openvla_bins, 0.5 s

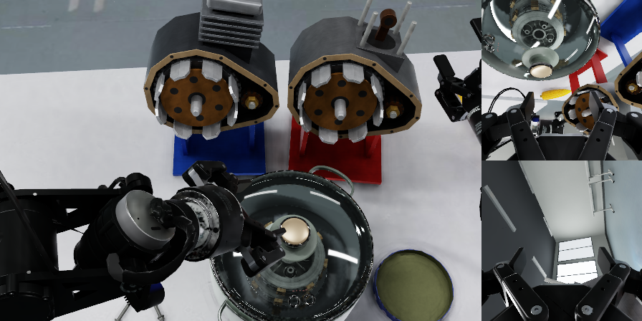R 318 -181 821, -32 -89 31, -27 40 87, 87. L 26 61 699, 47 -2 88, -55 -79 28, 72. Camera 902, 0 -46 -89

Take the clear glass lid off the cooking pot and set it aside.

128 128 128 128 128 128 255 138 141 136 113 128 126 211
